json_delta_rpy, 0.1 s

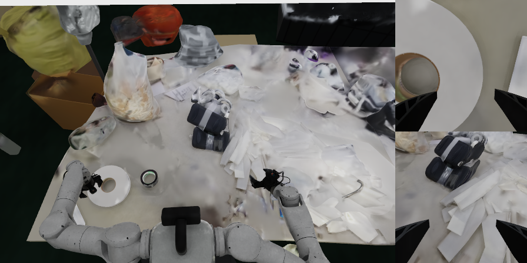R 359 -409 233, 75 32 -58, 38 -92 -2, 89. L 333 554 112, -9 9 -99, -70 70 12, 89. Camera -84 -40 1416, 53 -3 -85, -4 -100 1

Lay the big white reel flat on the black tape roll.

{"left": {"position": {"x": 0.8, "y": -1.8, "z": -10.7}, "grip": 1.00}}
